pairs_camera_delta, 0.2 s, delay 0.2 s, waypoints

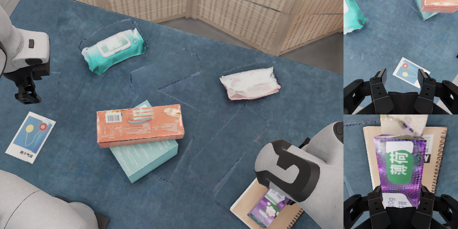R 293 209 929, -14 52 84, 73 63 -26, 55. L -342 -68 867, 0 37 93, 12 92 -37, 55. Camera 1006, 0 -38 -93

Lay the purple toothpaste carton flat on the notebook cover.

R: position x=+7 y=+9 z=+15 rotation rx=+0.6 ry=+0.4 rz=+1.1 grip=+1 | L: position x=+1 y=+0 z=+0 rotation rx=-0.1 ry=+0.1 rz=-0.2 grip=+1
